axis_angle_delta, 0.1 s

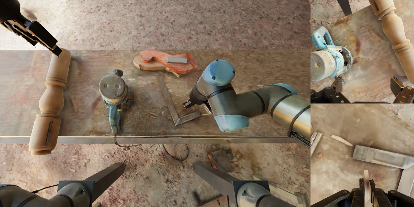R 437 -146 48, -1 0 -100, -53 85 0, 11. L 529 363 348, -1 0 -100, 42 91 0, 84. Camera 258 32 669, 28 0 -96, 0 -100 0

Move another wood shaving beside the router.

right position: -1.7 4.4 0.8; gripper: 0.0
left position: 0.0 0.0 0.0; gripper: 8.4
